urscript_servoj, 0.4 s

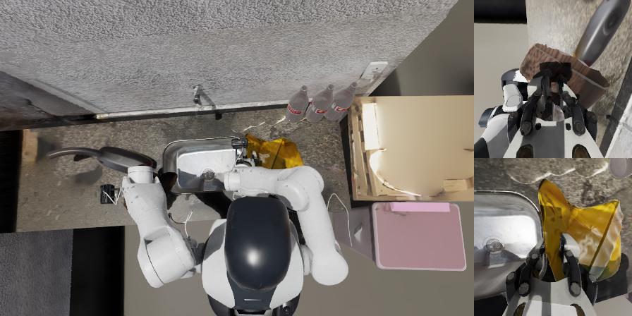R joints -135 109 133 -101 120 48 -25, 406 13 67, 57 -16 -80, 2 -98 22, 28. L joints 87 98 -60 -132 -148 40 -8, 223 467 251, -6 45 -89, 99 11 -1, 9. Camera 154 -5 1357, 18 6 -98, 2 -100 -6
servoj([-2.3615, 1.9084, 2.3153, -1.7585, 2.0873, 0.8410, -0.4394]) # right
rq_move(196) # right
servoj([1.5101, 1.7130, -1.0464, -2.3035, -2.5867, 0.6915, -0.1334]) # left
rq_move(236) # left

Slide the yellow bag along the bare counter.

servoj([-2.3744, 1.9051, 2.3212, -1.7637, 2.0889, 0.8342, -0.4261]) # right
rq_move(255) # right
rq_move(255) # left
